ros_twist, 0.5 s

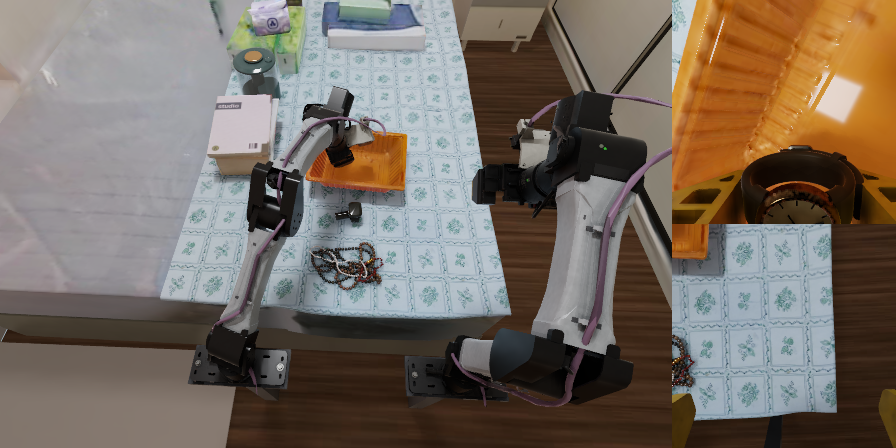R 266 -278 310, 45 0 -89, -1 -100 -1, 94. L 587 40 59, 47 -14 -87, -84 -39 -38, 48. Camera -138 14 843, 52 3 -85, 5 -100 0

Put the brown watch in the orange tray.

right_twist: {linear: {x: 0.000, y: 0.000, z: 0.000}, angular: {x: 0.00, y: 0.00, z: 0.00}}
right_gripper: {position: 0.094}
left_twist: {linear: {x: -0.001, y: -0.001, z: -0.024}, angular: {x: -0.01, y: 0.00, z: 0.00}}
left_gripper: {position: 0.041}
